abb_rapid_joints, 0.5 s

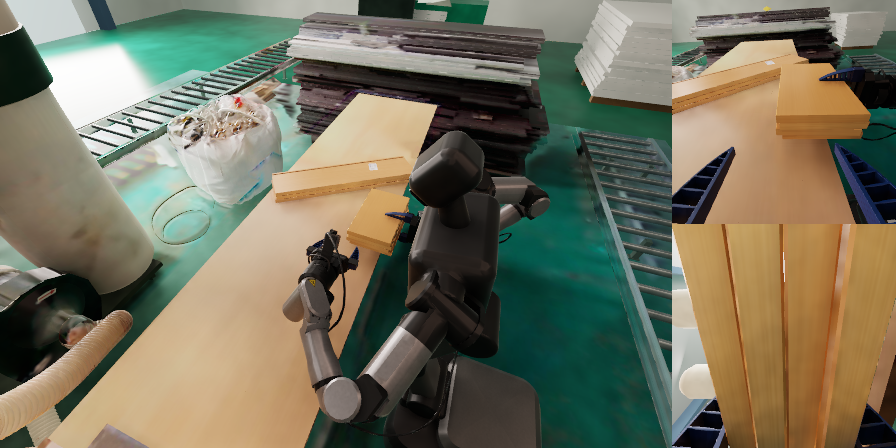R joints 59 -47 32 -140 -50 -50 -45, 219 -240 91, 100 -2 2, 2 1 -100, 73. L joints -35 65 -28 -118 -50 -45 -25, 319 3 160, 0 -97 -24, -100 0 0, 102. Camera 67 671 922, 27 -68 -68, -93 -37 0
T_ROB_R: MoveAbsJ [58.9,-46.6,32.4,-139.5,-50.1,-49.5,-45.4], vmax, fine, tool0;
T_ROB_R: g_MoveTo 72.7;
T_ROB_L: MoveAbsJ [-34.7,65.4,-28.2,-117.6,-50.0,-45.5,-25.2], vmax, fine, tool0;
T_ROB_L: g_MoveTo 101.7;

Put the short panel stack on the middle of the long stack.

T_ROB_R: MoveAbsJ [57.6,-41.5,22.1,-144.2,-62.8,-44.5,-51.6], vmax, fine, tool0;
T_ROB_R: g_MoveTo 31.9;
T_ROB_L: g_MoveTo 102.2;
